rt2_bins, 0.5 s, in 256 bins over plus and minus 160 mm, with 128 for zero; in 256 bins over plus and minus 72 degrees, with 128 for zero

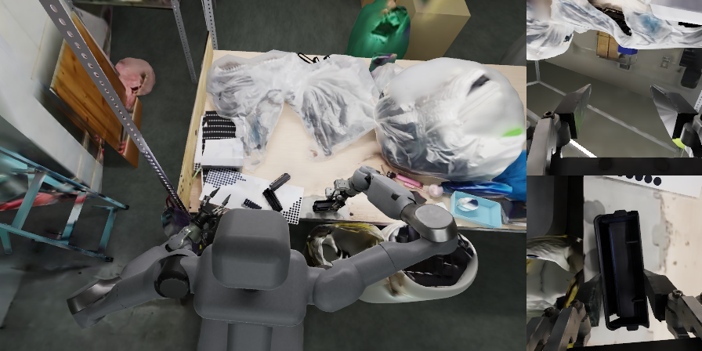R 428 -320 67, -1 26 -97, 98 17 4, 42. L 397 174 168, 87 -50 0, 49 86 -12, 62. Camera -109 -20 1342, 46 2 -89, 9 -100 2

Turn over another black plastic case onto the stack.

0 128 128 117 128 128 128 157 128 128 128 128 128 128 74
